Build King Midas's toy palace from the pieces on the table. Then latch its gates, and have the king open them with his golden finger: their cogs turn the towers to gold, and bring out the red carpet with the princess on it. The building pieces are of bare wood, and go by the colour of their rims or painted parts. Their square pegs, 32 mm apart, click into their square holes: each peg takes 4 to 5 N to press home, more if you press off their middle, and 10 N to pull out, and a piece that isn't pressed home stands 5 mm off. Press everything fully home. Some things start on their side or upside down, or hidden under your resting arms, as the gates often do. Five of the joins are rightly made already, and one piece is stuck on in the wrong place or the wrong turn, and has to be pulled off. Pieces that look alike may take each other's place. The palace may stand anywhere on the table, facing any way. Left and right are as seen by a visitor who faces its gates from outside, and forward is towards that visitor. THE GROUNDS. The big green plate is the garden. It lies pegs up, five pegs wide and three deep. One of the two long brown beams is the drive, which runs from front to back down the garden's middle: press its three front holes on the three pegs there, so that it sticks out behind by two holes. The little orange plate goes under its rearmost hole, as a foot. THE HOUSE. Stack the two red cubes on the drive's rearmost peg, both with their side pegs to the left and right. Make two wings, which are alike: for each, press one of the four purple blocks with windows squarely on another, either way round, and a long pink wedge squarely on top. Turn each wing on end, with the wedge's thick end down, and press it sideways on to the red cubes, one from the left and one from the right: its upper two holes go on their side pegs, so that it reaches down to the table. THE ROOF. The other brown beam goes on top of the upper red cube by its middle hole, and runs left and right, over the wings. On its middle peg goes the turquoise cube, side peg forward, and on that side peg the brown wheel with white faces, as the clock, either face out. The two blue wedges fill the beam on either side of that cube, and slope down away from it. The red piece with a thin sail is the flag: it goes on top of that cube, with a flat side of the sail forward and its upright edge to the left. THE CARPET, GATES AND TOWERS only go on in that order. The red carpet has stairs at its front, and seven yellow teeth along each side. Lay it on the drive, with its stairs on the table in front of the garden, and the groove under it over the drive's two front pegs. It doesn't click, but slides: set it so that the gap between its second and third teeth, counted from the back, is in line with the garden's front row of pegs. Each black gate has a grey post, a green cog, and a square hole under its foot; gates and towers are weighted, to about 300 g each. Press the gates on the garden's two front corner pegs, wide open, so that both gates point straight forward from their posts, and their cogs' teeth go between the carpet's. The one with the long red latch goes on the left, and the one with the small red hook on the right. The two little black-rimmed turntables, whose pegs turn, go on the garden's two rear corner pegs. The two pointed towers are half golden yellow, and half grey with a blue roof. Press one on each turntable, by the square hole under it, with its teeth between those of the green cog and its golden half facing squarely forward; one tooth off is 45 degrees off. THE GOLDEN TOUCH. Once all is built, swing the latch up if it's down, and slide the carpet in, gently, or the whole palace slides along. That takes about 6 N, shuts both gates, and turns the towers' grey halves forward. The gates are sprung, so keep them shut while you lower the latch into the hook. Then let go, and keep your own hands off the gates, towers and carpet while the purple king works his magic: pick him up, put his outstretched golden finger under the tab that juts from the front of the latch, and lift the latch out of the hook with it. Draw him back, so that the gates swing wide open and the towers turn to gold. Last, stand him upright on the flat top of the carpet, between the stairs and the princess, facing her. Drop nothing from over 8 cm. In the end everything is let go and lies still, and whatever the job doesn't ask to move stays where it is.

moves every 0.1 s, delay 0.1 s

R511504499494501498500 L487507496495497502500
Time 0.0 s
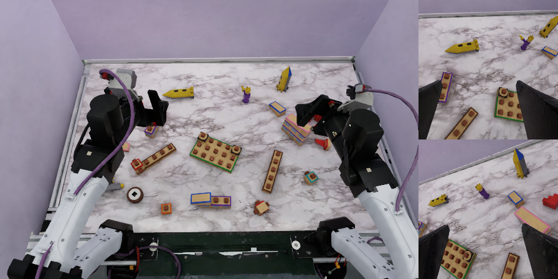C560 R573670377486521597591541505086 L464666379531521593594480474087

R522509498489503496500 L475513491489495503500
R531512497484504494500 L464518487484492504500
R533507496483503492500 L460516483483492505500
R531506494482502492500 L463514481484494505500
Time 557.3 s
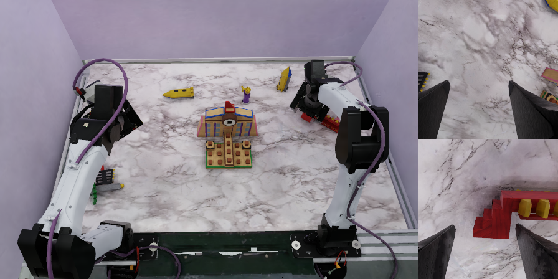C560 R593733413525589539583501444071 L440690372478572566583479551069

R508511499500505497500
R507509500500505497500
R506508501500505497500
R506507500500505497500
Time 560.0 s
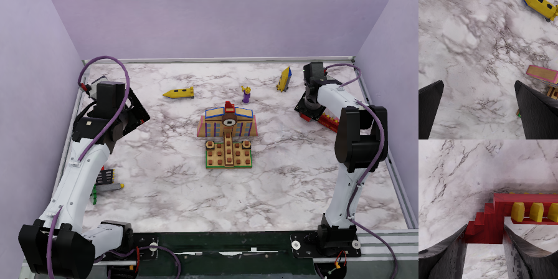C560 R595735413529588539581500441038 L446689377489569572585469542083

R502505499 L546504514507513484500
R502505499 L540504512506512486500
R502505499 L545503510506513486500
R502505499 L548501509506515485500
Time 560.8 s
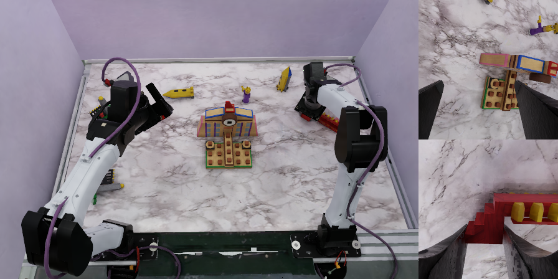C560 R595735413529587539580500440038 L467688383521558578582446518083

R497477497499497500490 L543498498504515486500
R493463495500494500490 L544497496505515486500
R492460496500493500490 L539498495504514487500
R484451492502487501490 L544497491504516486500
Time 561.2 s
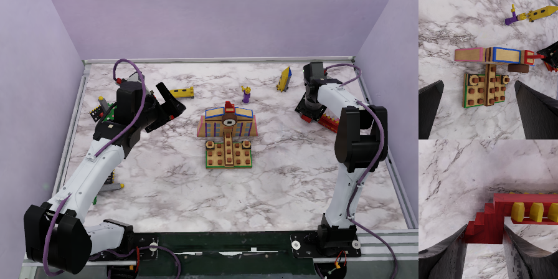C560 R595734411529589535581497441038 L478687384537551578577436505083

R477443488504481503490 L545495489504517485500
R475445489505481503490 L539496489503515487500
R470449484506477504490 L543495484503518487500
R468459476504474503490 L544493482504519486500
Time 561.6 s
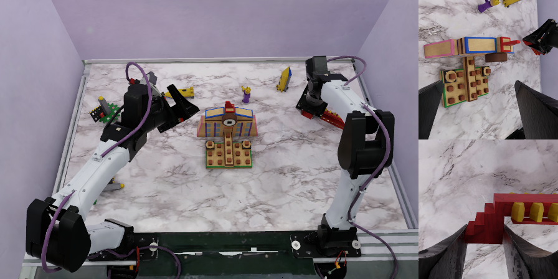C560 R592723409524588541587499450038 L488685382552543573570429493083

R466468469502471503490 L549493476505522485500
R465467470503469503490 L552494471504524484500
R472471481504476503490 L539495477503519487500
R474472482505477503490 L538495476503519488500
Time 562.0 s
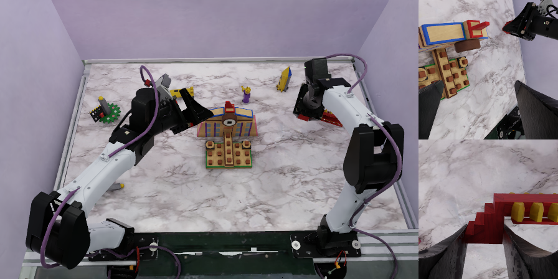C560 R584717401513588545595501470038 L500683377569534564558422478083

R474475480505476502490 L539495473504519488500
R476480480504478502490 L535498474503517490500
R473475480507476503490 L539502471502517491500
R472473480508474503490 L539504472502515491500
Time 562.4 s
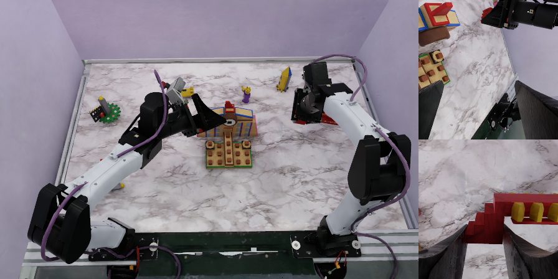C560 R580714395505588547599502487038 L510682372581525554547418467083

R471474475509471503490 L538507476501511493500
R468473474511469503490 L534511478500508495500
R468474475512468503490 L525509486500504496500
R469475476513468503490 L518508492500501497500
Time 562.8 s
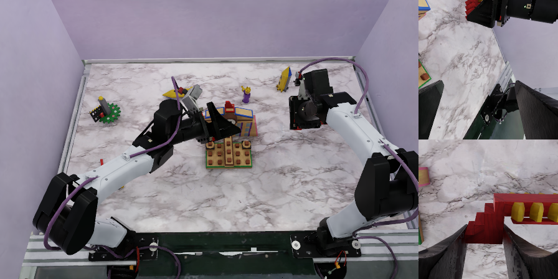C560 R574711386493587549600503509038 L521684366587520544539416462083

R470477477513468503490 L511507495
R470479476513468503490 L506506496
R470481476514468503490 L503505496
R470481476515468504490 L502505496
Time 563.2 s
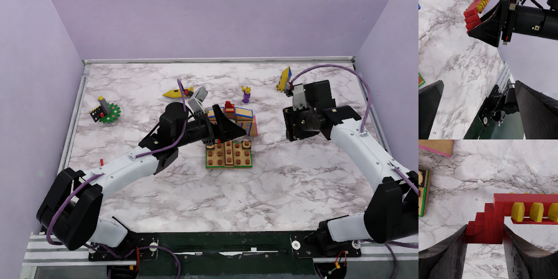C560 R568708377480584551594502534038 L524685365588519544538416461083

R471482476516468504490 L502506495
R472482476516468504490 L502506495
R472483477517468504490 L502506495
R472484477517468504490 L502504496
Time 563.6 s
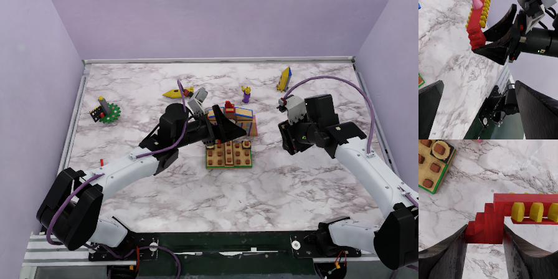C560 R564707368467579551583499556038 L524685365588518544537416461083

R472486476517468504490 L502504496
R472486476518468505490 L502505496
R472487476518468505490 L502505496
R473487476519468505490 L502505496
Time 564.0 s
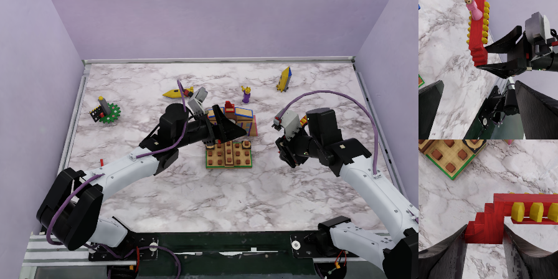C560 R559708360454574549567492574038 L524685365588518545537416461083

R472488476519468505490 L502505496
R473488476519469506490 L501505496
R477487484516475506490 L501505496
R478487486515477506490 L501505496
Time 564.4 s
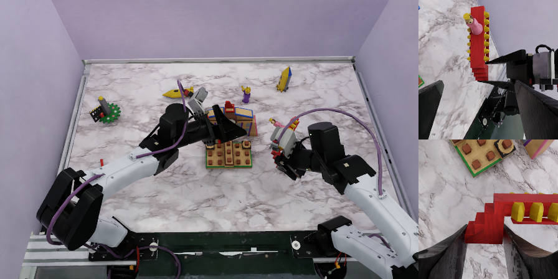C560 R556709352442568545548483586038 L524685365588518545537416461083

R479487488515479506490 L501505496
R479489486514479506490 L501505496
R481488488512482506490 L501504496
R482486490511483506490 L501502498
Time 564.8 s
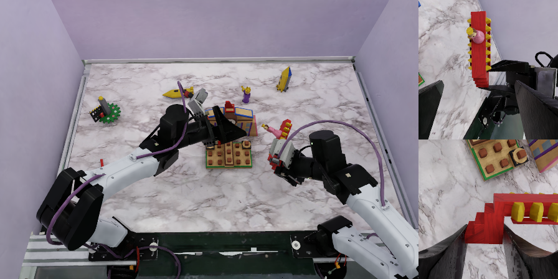C560 R553710348436564542536477590038 L524686364588519544537416462083

R482487491511484506490
R483489490511484506490
R483489489511484506490
R483488489511484506490
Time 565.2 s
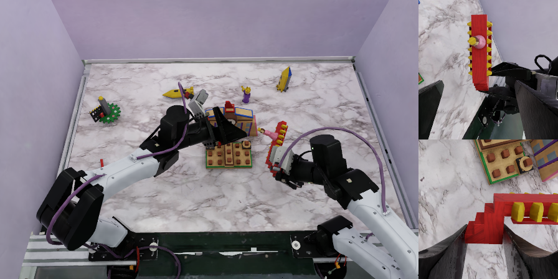C560 R552710346432562540529472592038 L524686364588519544537415462083

R483487491510486506490
R484486494508488506490
R486486496507490506490
R487486498506491506490
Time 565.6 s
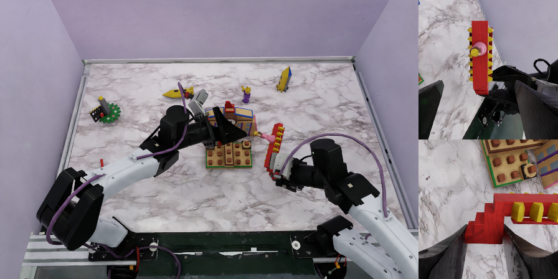C560 R551710344430560538523469592038 L524686364588518544537415462083

R487487498506492506490
R487487498505492506490
R488487498505493506490
R488487497505493506490
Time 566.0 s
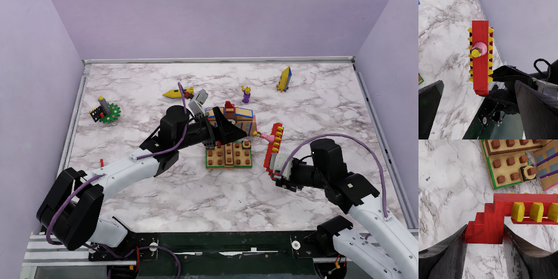C560 R551710344429559538523468592038 L524686364588518544537415462083

R488487497505493506490
R488487497505493506490
R488487497505493506490
R488487497505493506490
R489488498504493505490
R492492498503495503490
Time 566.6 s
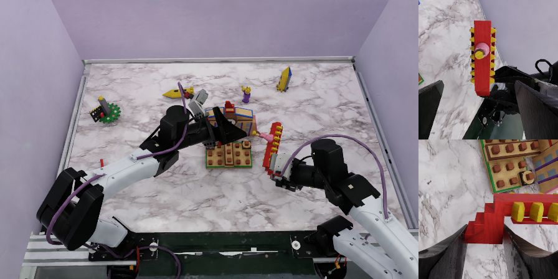C560 R549708343427557538521467592038 L524686364588518544537415462083

R496496499501497502490
R498497500
R498498500
hold
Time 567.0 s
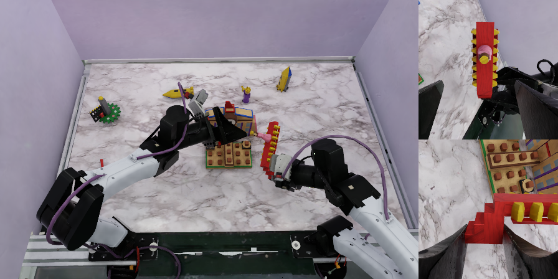C560 R548707343424554536519466592038 L524686364588518544537415462083

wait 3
L504497500500503502500
L508494501499506503500
L513496499499505503500
L516496497500505502500
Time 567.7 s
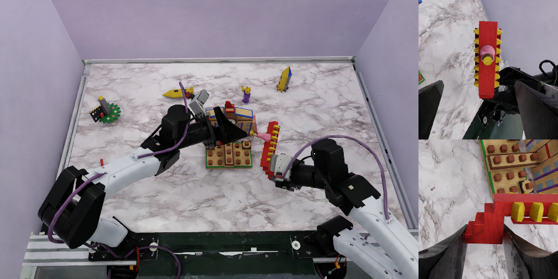C560 R548707343424554536519466592038 L525687365588520543538415463083

L517500493501504501500
L517503495501503501500
L517501499
L517498501503500499500
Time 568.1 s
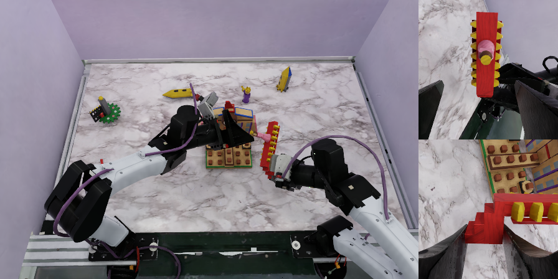C560 R548707343424554536519466592038 L530690362589524538538415463083

L517494502504499498500
L518492503505499497500
L518491504504499497500
L518492504504499497500
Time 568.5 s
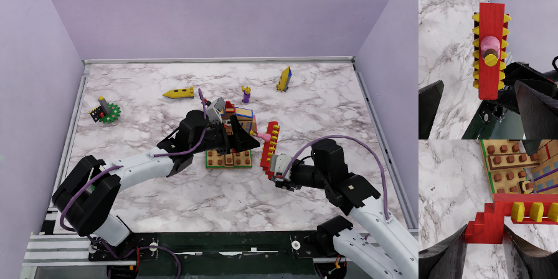C560 R548707343424554536519466592038 L535694360589525538540416463083

L519491504504498497500
L519490504504498496500
L520490504504498496500
L519490505504498496500
